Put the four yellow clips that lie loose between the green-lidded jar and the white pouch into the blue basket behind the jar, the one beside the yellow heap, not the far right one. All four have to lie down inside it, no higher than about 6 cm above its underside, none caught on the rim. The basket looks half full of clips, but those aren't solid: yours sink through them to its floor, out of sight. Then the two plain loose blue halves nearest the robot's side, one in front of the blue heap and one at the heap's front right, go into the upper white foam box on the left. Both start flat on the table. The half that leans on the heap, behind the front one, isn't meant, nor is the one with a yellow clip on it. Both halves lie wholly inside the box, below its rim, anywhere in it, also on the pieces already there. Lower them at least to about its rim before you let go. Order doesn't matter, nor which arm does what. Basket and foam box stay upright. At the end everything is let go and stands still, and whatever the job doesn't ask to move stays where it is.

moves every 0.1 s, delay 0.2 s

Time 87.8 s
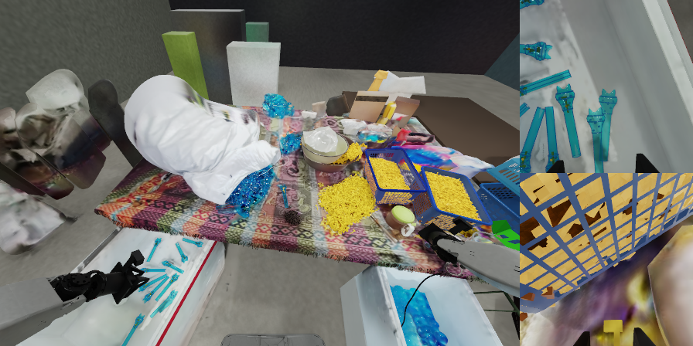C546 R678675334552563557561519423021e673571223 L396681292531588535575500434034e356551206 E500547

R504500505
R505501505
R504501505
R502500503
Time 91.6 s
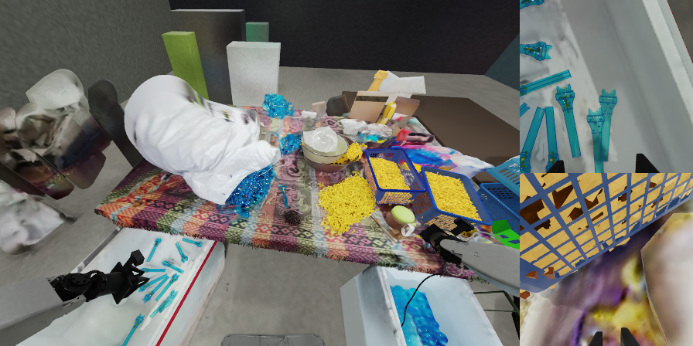C546 R673670329549566557565517425009e675565219 L396681292531588535575500434034e356551206 E500547

R481467488497486498492
R489478495499492499492
R497487501501497499492
R501492505
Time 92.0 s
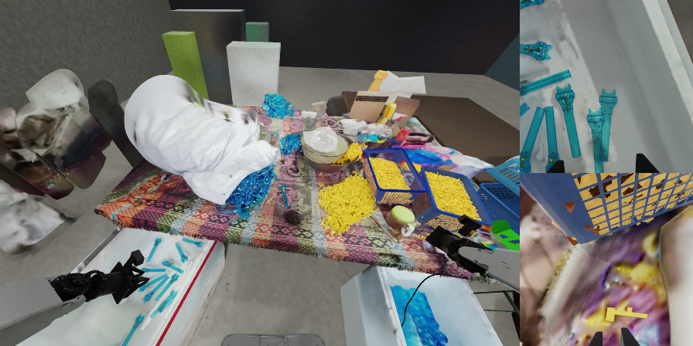C546 R665661323540569560577511437009e676556213 L396681292531588535575500434034e356551206 E500547

R499493506
R499493505
R499493505
R499495504
R500496503
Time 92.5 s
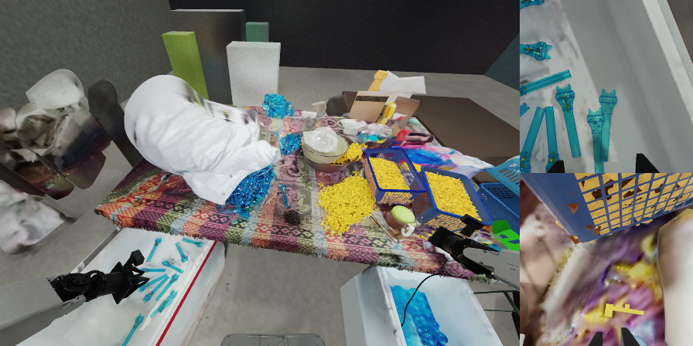C546 R666660323540568561577511437009e676554212 L396681292531588535575500434034e356551206 E500547

R500497502
R500498501
hold
hold
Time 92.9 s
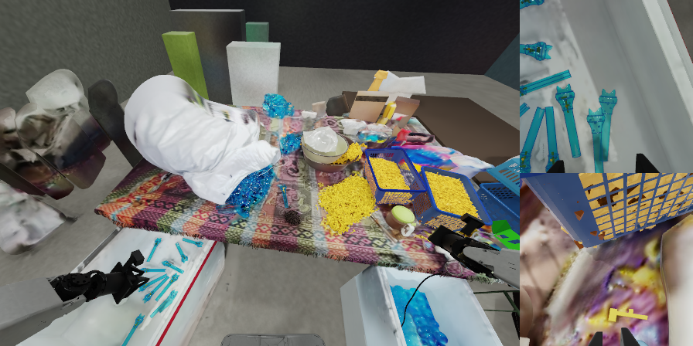C546 R666659324540568561577511437009e676554212 L396681292531588535575500434034e356551206 E500547

R491487516498493500492
R482475533495486499492
R478464546495483499492
R476464547495483499492
R477468545493483499492
R477469545493483499492
